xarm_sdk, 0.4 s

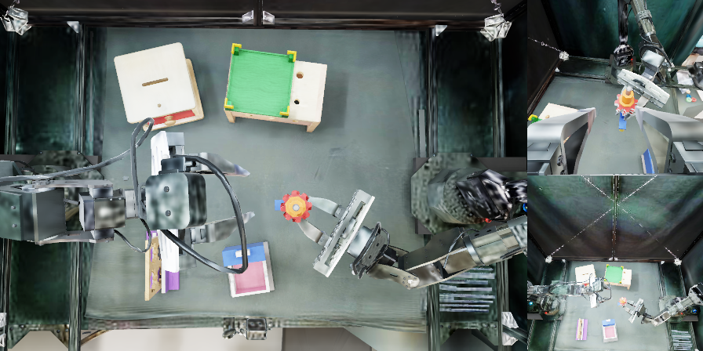R -16 -62 274, 50 86 -7, -86 50 -5, 17. L 0 18 427, 8 -85 -51, -99 -11 3, 46. Camera -2 2 884, 6 -2 -100, 0 -100 2
right.set_servo_cartesian([-15.9, -62.2, 274.1, -145.4, 84.8, -85.5])
right.set_gripper_position(227)
left.set_servo_cartesian([-0.4, 18.5, 427.5, 176.7, -59.0, -81.0])
left.set_gripper_position(612)

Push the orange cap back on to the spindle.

right.set_servo_cartesian([-68.9, -63.6, 255.1, -143.0, 70.5, -83.5])
right.set_gripper_position(0)
left.set_servo_cartesian([-4.6, 42.5, 470.9, 177.0, -59.5, -81.9])
left.set_gripper_position(618)
